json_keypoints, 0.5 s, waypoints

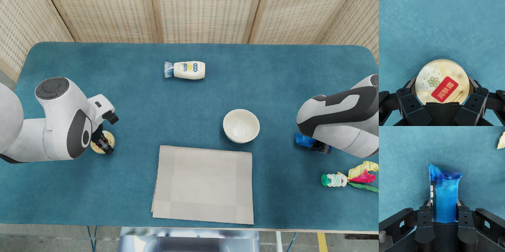R 458 -408 23, 0 0 -100, -98 21 0, 31. L 431 294 15, 0 0 -100, -70 -71 0, 73. Camera 153 -6 775, 42 1 -91, 4 -100 0
{"right": {"points": [458.5, -408.4, 143.0, 482.9, -413.2, 22.9, 433.5, -402.4, 23.1]}, "left": {"points": [431.1, 294.6, 134.8, 398.3, 261.2, 14.8, 464.0, 327.6, 14.7]}}

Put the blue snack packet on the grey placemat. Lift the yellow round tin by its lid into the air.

{"right": {"points": [452.3, -394.3, 215.0, 462.4, -396.2, 95.0, 442.8, -391.9, 94.9]}, "left": {"points": [439.2, 290.0, 178.8, 416.1, 258.1, 62.3, 452.0, 297.7, 56.8]}}
